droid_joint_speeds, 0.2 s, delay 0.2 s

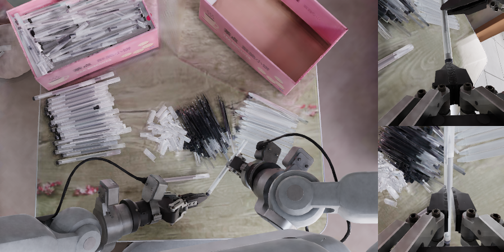R joints -40 32 -55 130 124 36 50, 217 -85 69, 27 26 -92, -65 -66 -38, 9. L joints 18 -35 90 -107 -83 -13 11, 159 -14 63, 7 -86 -50, -53 -46 71, 0. Camera 139 20 1204, 16 -3 -99, -17 -99 0

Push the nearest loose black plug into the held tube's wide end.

[0.00, 0.00, 0.00, 0.00, 0.00, 0.00, 0.00, 1.00, -0.01, 0.40, 0.12, -0.14, 0.20, -0.09, 0.19, 0.80]
